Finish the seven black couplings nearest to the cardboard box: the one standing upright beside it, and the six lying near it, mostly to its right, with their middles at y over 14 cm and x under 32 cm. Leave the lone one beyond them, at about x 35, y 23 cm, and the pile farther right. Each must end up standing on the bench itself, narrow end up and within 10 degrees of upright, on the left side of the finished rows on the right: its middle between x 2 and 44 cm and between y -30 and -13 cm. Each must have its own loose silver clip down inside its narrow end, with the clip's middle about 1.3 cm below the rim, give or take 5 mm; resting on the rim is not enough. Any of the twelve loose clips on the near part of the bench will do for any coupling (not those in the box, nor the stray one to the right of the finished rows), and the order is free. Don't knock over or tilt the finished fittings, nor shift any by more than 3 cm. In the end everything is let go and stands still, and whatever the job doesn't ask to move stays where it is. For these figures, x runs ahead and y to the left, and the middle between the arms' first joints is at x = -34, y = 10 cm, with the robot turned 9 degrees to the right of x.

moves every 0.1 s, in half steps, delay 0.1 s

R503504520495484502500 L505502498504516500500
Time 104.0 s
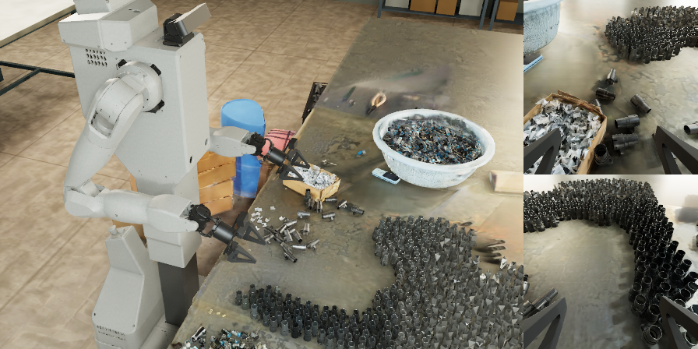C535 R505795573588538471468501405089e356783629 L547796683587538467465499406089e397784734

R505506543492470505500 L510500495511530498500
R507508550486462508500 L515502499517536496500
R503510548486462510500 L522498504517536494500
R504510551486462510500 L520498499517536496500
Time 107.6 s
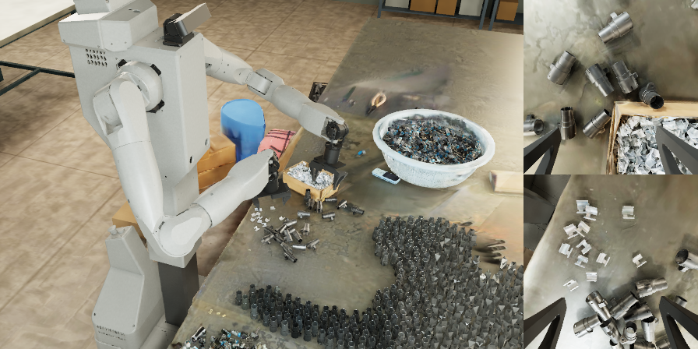C535 R513809648503599515597494523090e439769560 L564806678483597480424500565089e503751772

R511492517492492503500 L496502499e514478509
R516488515493494502500 L502496501
R504500519492492503500 L510492502
R498502516496492505500e539474498
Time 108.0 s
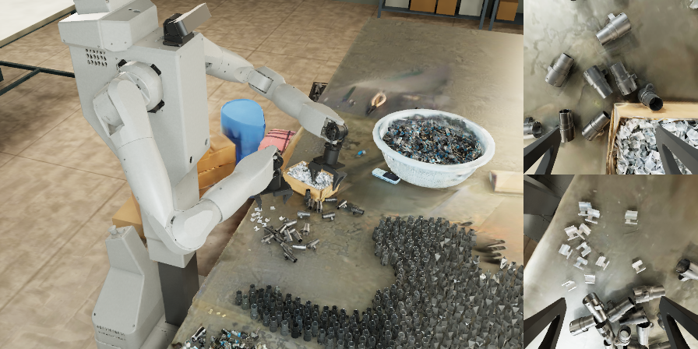C535 R514809650499600509596498529090e448765560 L564806678483597481425500566089e504749772

R496502509e529476492 L494504498
R507492498 L496506500e507488505
R513492494 L497504501e507488505
hold
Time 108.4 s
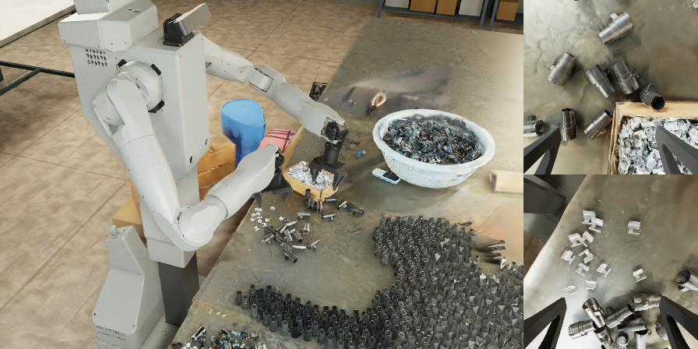C535 R514809652497600509595500532090e452762560 L563807678483597481425500566089e505748773

R496504500 L504496500
hold
hold
hold
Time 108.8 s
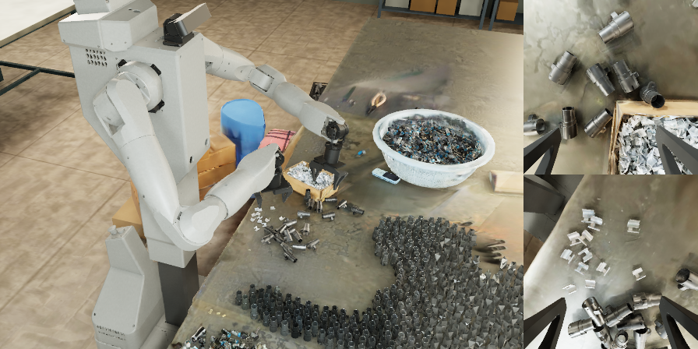C535 R514809652497600508595500532090e452762560 L564806678483597481425500566089e506747773

hold
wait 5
R499486502501512496495 L508506490512500492495
R499474502503524493495 L516512480526500482495
R494482504504532491494 L523512468531502475494
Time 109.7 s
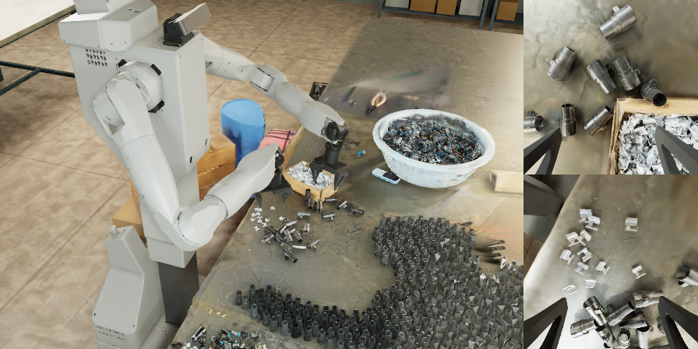C535 R514808652499600509597499526086e451762560 L565808679487598487424499565086e507747772

R488500508505536491494e474516496 L520508452526502476494
R483516511507536494494 L523508457526502476494e541490447
R479522509506536496494 L522508464526502476494e543484448
R481524512506540496494e371620609 L531506469528500472494
